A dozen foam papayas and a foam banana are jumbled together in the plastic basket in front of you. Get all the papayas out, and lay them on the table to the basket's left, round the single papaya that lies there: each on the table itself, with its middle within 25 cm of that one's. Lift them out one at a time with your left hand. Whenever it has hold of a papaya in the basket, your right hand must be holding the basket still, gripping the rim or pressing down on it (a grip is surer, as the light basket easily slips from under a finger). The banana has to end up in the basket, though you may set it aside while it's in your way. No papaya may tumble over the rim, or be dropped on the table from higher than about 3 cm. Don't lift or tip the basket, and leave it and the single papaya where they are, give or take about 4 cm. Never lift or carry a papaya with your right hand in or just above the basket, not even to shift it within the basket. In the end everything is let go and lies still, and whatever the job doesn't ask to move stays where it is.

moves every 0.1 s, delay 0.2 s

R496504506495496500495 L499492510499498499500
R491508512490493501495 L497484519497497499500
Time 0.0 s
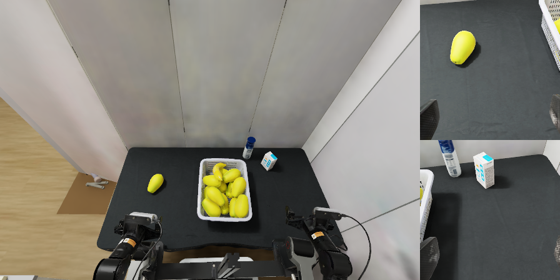C550 R594685319505553585600504491100 L442687310509562578599498490100

R486512519485489502490 L496477531497495499500
R484513522484487502492 L496473538498494498500
R488507518490490501500 L497479530499496498500
R488504520492490502492 L497482531499496498494
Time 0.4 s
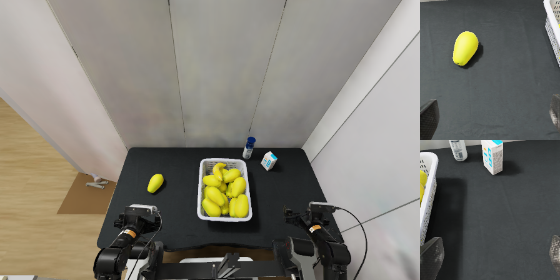C550 R590691323495567574600506502088 L441681318506566574600497494100

R486504524492489503492 L497483535499495498494
R484510527489488504488 L498481541500495498495
R483515528487487505491 L498480544501495498500
R481518527486488508487 L500484545500496498500
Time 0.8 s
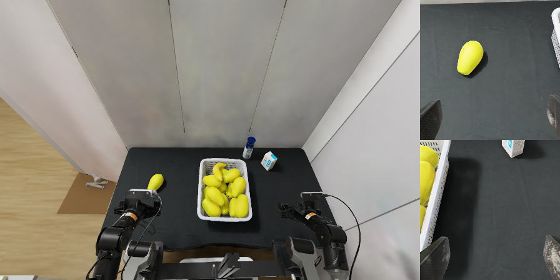C550 R585695329484577562599511513074 L439677329504569573600495499094

R479520526486489511491 L502488546
R476518524488492515488 L513492544499503498500
R474517522490495517492 L520495541499506499500
R474516522491498519488 L531496533500511500494
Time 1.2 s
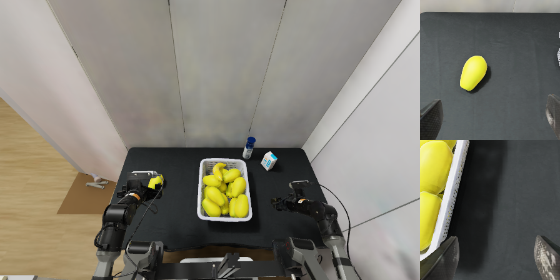C550 R578702335469583546595524521060 L439675341503570571600495502093

R475516522491501520492 L537497526500514500494
R477517522490503520494 L542498518501516500500
R479519521490505520500 L544498514501517501500
R482520522490507519500 L546498510501517501500
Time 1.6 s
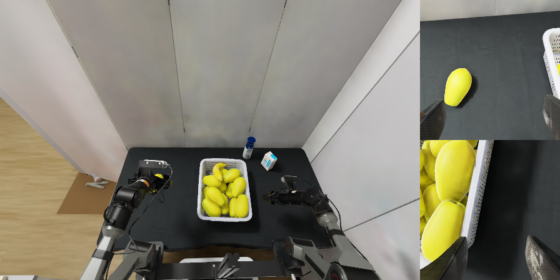C550 R568708341448579533586549516047 L452675350514572568599495484088

R485522522490509518500 L546498507501516501500
R490517518492508514500 L546499504501516500500
R495513513495506510500 L545499502501515500500
R498508507497504505500 L546500500501515500500
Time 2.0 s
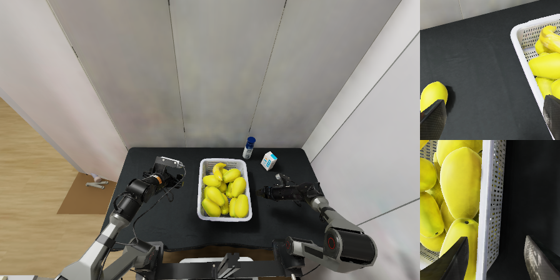C550 R563715347437572529576565502046 L466676351526573563594497465088

R499505503499502502500 L546500498501515500500
R501503501 L546501495501515500500
R501502500 L546500493502515500500
R500502499 L545500490502514500500
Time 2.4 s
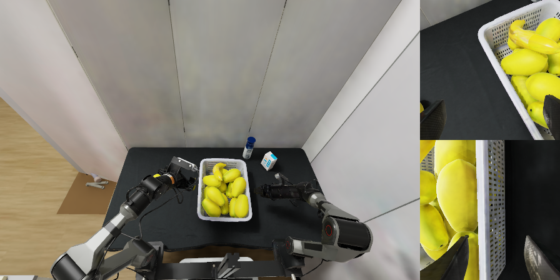C550 R562716349436571530574567499046 L481678349535575557586498449088

R500502499 L542500490502513499500
R500502500 L531499493501509499500
L526499493501508499500
L524499493501507499500
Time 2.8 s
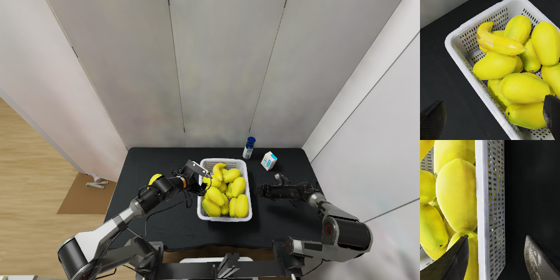C550 R562716348436571530574567499046 L491679346541575552579499438088

L523499493501507499500
L520498495501506499500
L517498496501504499500
L515497497501504499500
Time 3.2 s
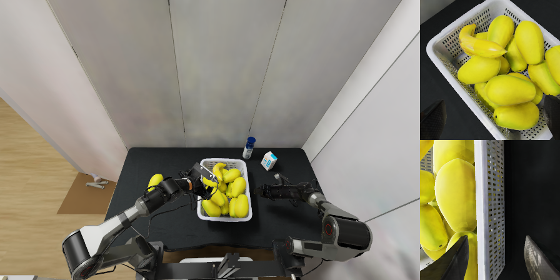C550 R562716349436571530574567499046 L498680343545575549574500432088

L513498497501503498500
L513498498501503498500
L513498497501503498500
L513499497501503499500
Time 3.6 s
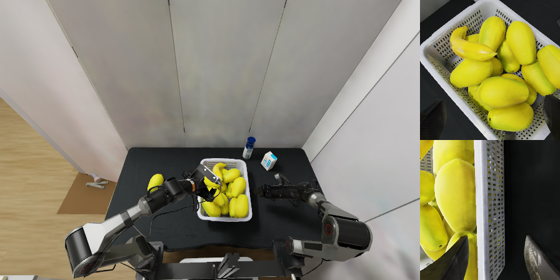C550 R562717349436571530574567499046 L500680342546575548572500430088

L511498498
L508498500
L506497501
L505497501
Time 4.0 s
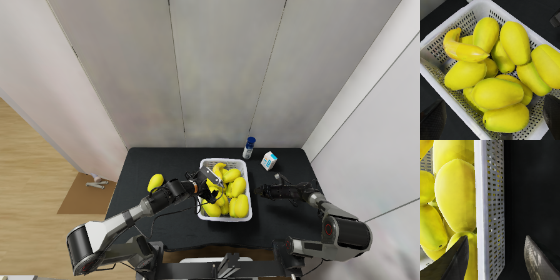C550 R562717349436571530574567499046 L502681341547575546570501428088

L505497501
L505497501
L505497501
L503498501
hold
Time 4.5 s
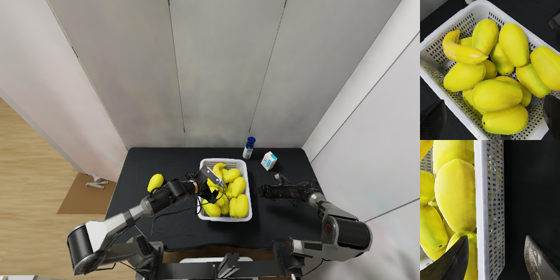C550 R562717349436571530574567499046 L503680341548574547570500428088

hold
hold
R496503501500500506500 L508506498494498499500
R491507502501501512500 L515511495488496499500
R485510503503502518500 L522517491482493498500
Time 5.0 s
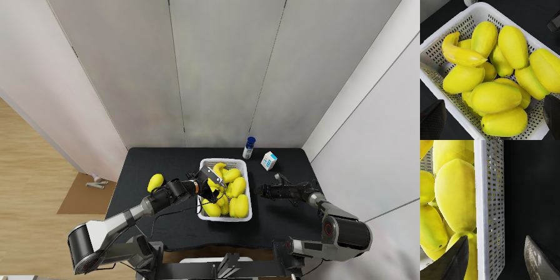C550 R563717349436570530573568498046 L504680342548574547570500428088

R479509504505503521500 L525522487478492498500
R478508507505502516500 L526525486476490499500
R478507509505502511500 L526525485476489500500
R482504508504500506500 L526524485476489500500
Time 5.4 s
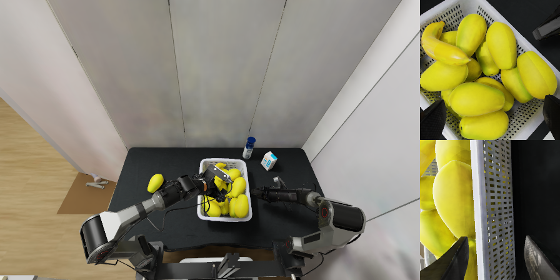C550 R557723351425556535559581496046 L514686340547581534576482438088

R484503505503499504500 L525523485477489501500
R489500502502499502500 L525523484477489501500
R492498499 L523522485478489501500
R495497498 L516516487483492501500
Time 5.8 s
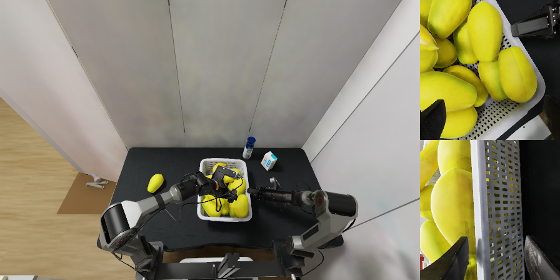C550 R554725353424553537556583497046 L523693337545587522582470451088

R496498498 L512513488486493502500
R496498498 L510511489488494502500
R496498498 L510510490489494502500
R497498498 L508509490490495502500
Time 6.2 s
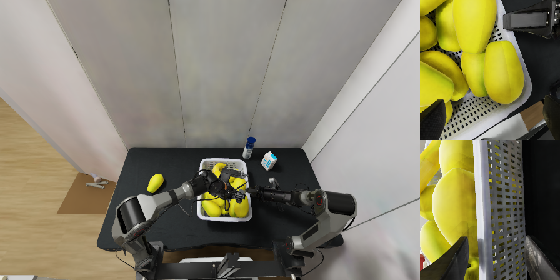C550 R553724353424553537556583497046 L529698335543589513586463464088

R498498499 L506508491491496501500
R499498499 L502506492493498501500
R499498500 L502505492493498501500
R499498500 L503505493493498502500
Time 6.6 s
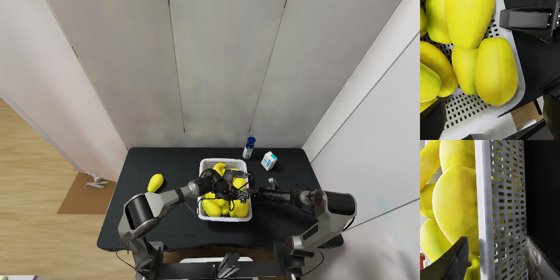C550 R553725352424553536556583497046 L532700334543590508588461472088

L504505493493497502500
L502505493493498502500
L500504493495499501500
L498502493496500501500
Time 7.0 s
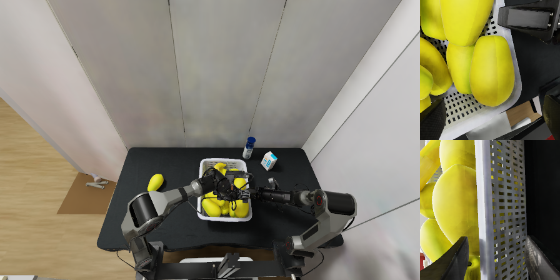C550 R553725352423553536556583497046 L534702334542590505588460476088

L497501494497500501500
L497501494497500501500
L497501495497500502500
L497501496
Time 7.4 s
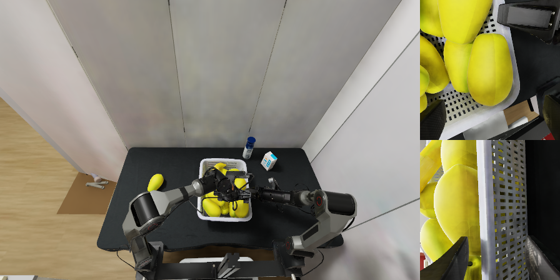C550 R553724352423553537556583498046 L534702333543590504589459478088

L498501497
hold
hold
hold
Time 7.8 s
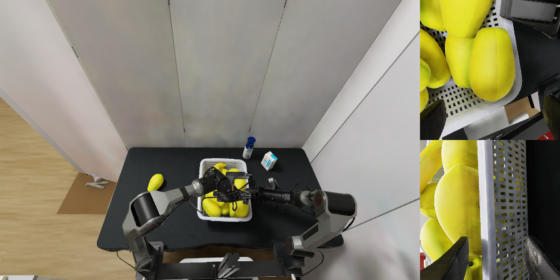C550 R553724352423553537556583498046 L534702332541591502589460478088

L505510500500501499500
R500499500 L509520501
R500499500500500500490 L514531501499501499500
R500499500500500500490 L517538501
R500500500500500500488 L518539501
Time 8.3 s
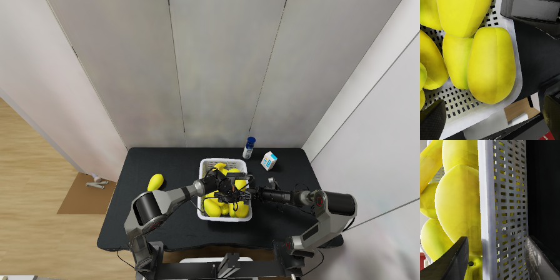C550 R553724352423553537556583498039 L536709332541591500589460479088

R500500500500500500492 L518537501501501498500
R500500500500499500489 L515529501
R500500500500499500492 L512522501
R500500500500500500490 L507513501
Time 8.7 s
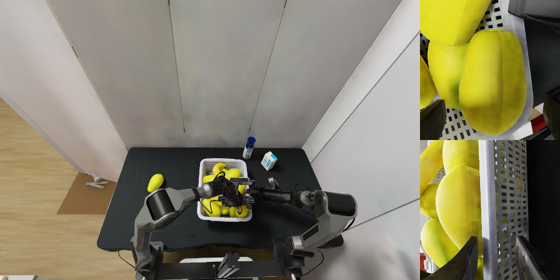C550 R552724352423552537556583498024 L541720332542591499589459479088

R500500501500500500494 L503506501
R501501501500500500490 L501503501
R502502500499500499493 L501502501
R502503500499501499493 L501502501
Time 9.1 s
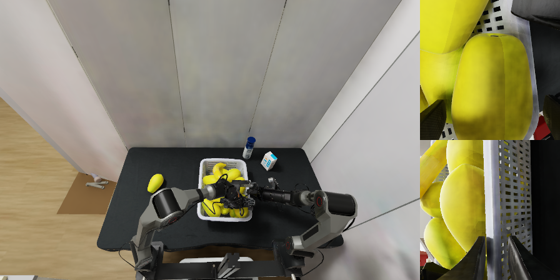C550 R552723352422551536554584499014 L543722332542591499589459479088

R501503500499501499493 L500502501
R501502500499501499494 L500503501
R502503500 L500502500
R502503500 L500501500500500500460
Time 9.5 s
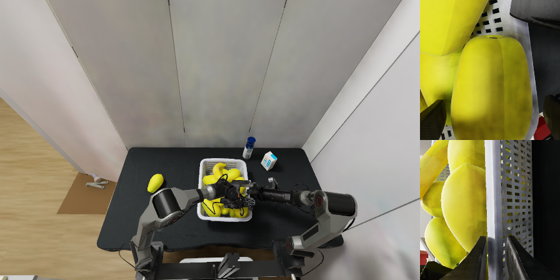C550 R552723352422551536554584499014 L543723332543590500588458478088

R502502500 L500500500500500500460
R501502500 L500500500500500500472
R501502500 L501499500500500500478
R501502500 L501499500500500500478
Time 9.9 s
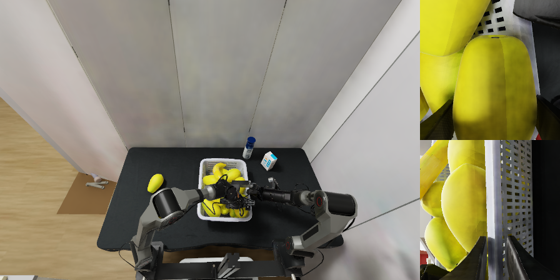C550 R552723352422551536554584499014 L543723332542591500588459478067

R502502500 L501499500500500500478
R502502500 L497492500
L494485500
L486474501
L478464503
L479469504
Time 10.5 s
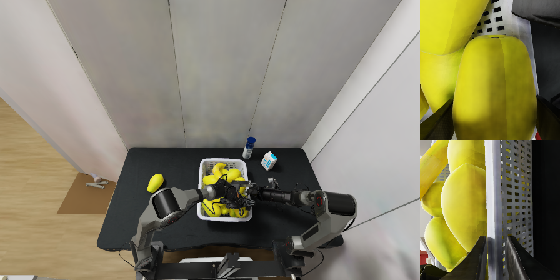C550 R552723352422551536554584499014 L542720332543590500588458478067

L474472507
L470475509
L469475509
L473478507
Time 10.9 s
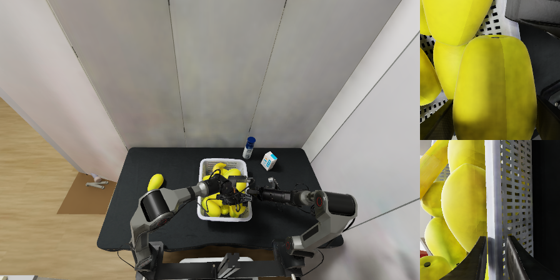C550 R552723352422551536555584499014 L536710333544590500588457478067

L476483506
L479486505
L482489504
L484490503
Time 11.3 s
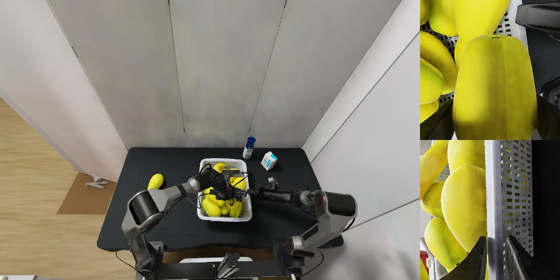C550 R552723352422551536555584499014 L529704336543590500588458478067

L486491502
L488491502
L489492501
L489492501
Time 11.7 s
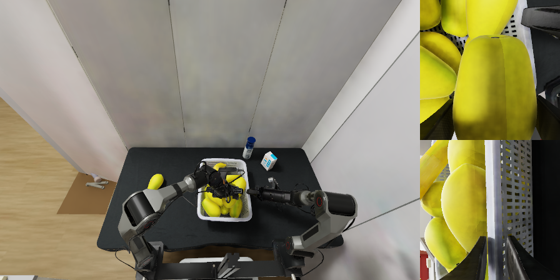C550 R552723352422551536555584499014 L525702337543590500588458478067

L489491502
L491493501
L493495500
L495496499
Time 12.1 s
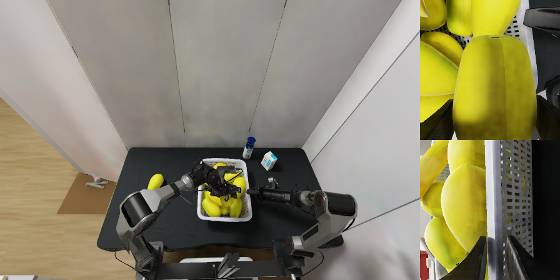C550 R552723352422551536555584499014 L523701338543590500588458478067

L496496499
L497497499
L498499500
hold
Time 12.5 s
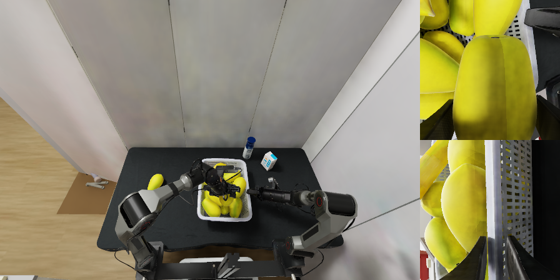C550 R552723352422551536555584499014 L523700338542591500588459478067

hold
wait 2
L490500505502501501490
L480500510503502503490
L470500516505503504490
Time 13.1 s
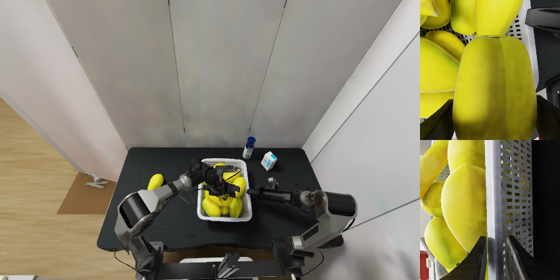C550 R552723352422551536555584499014 L521700338542591500588459477067

L463501521506503506490
L462502521507503506490
L460502521507503507490
L460502521506503507490
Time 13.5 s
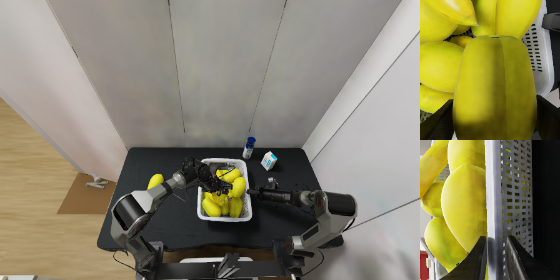C550 R552723352422551536555584499014 L511699343539592503589463474067

L461502521506503507490
L461503521505503508490
L460503521505503508490
L461503520504503508490
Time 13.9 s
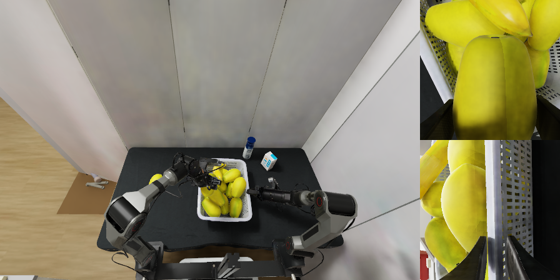C550 R552723352422551536555584499014 L499699350533594508591471470067

L460504520503502508490
L459506521503501509490
L461506520503501509490
L461508521502501509490
